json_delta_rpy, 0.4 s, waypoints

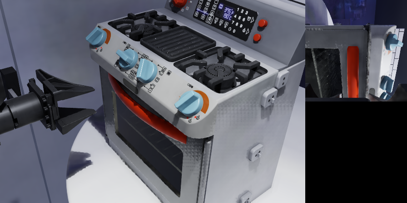R 427 89 266, 100 -7 -5, 4 -1 100, 52. Camera 147 -413 670, 54 60 -58, 74 -67 0

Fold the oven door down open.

{"arm": {"position": {"x": 30.1, "y": -8.7, "z": -4.3}, "rotation": {"roll": -1.2, "pitch": 0.9, "yaw": -1.5}, "grip": 0.70}}
